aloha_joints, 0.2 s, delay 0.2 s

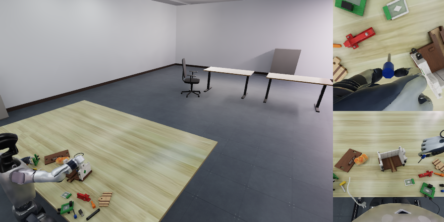R joints -70 -67 54 32 -45 -79 -3, 295 -165 188, -3 -2 -100, 22 97 -3, 15, tips -6 81 132, -3 109 131, -11 81 87, -26 81 86, -39 85 77. L joints -7 70 -78 53 -64 -38 20, 214 429 34, 58 -40 -71, 59 80 4, 39, tips 0 72 135, 0 125 135, 12 82 88, 27 82 88, 40 85 79. Camera -206 -1270 1109, 76 50 -41, 55 -84 0
[-0.129, 1.227, -1.353, 0.919, -1.125, -0.658, 0.348, 0.43, 0.000, 0.072, 0.135, 0.000, 0.125, 0.135, 0.012, 0.082, 0.088, 0.027, 0.082, 0.088, 0.040, 0.085, 0.079, -1.221, -1.171, 0.951, 0.558, -0.787, -1.383, -0.048, 0.16, -0.006, 0.081, 0.132, -0.003, 0.109, 0.131, -0.011, 0.081, 0.087, -0.026, 0.081, 0.086, -0.039, 0.085, 0.077]

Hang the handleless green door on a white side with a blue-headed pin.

[-0.152, 1.160, -1.348, 1.010, -1.120, -0.656, 0.321, 0.48, 0.001, 0.072, 0.135, 0.000, 0.124, 0.135, 0.012, 0.082, 0.088, 0.027, 0.082, 0.088, 0.040, 0.086, 0.079, -1.221, -1.171, 0.951, 0.558, -0.787, -1.383, -0.048, 0.00, -0.006, 0.081, 0.132, -0.003, 0.109, 0.131, -0.011, 0.081, 0.086, -0.026, 0.081, 0.086, -0.039, 0.085, 0.077]
